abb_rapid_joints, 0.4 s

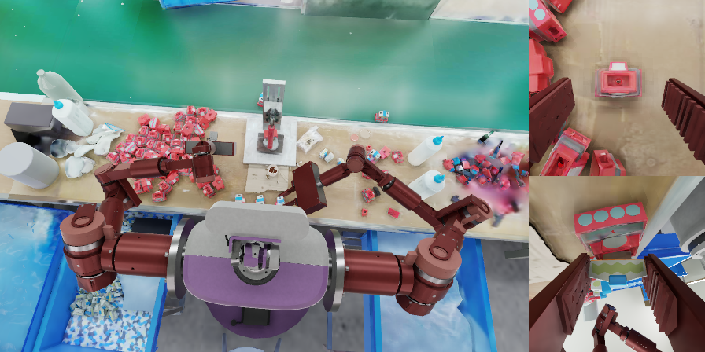R joints 145 -51 -150 -110 103 73 143, 244 -70 47, -28 69 -67, -96 -18 21, 36. L joints 42 72 -20 -119 -29 109 -80, 430 191 62, 43 2 -90, 4 -100 0, 62. Camera -41 -13 1148, 32 1 -95, 8 -100 1
T_ROB_R: MoveAbsJ [144.5,-50.7,-150.3,-109.8,103.5,72.9,143.5], vmax, fine, tool0;
T_ROB_R: g_MoveTo 36.4;
T_ROB_L: MoveAbsJ [41.8,71.9,-20.2,-119.2,-28.7,109.2,-79.9], vmax, fine, tool0;
T_ROB_L: g_MoveTo 62.2;

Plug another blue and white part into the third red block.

T_ROB_R: MoveAbsJ [139.2,-48.5,-147.4,-109.6,104.4,69.7,135.1], vmax, fine, tool0;
T_ROB_R: g_MoveTo 22.5;
T_ROB_L: MoveAbsJ [44.0,70.3,-16.3,-121.4,-22.2,107.2,-82.0], vmax, fine, tool0;
T_ROB_L: g_MoveTo 63.3;
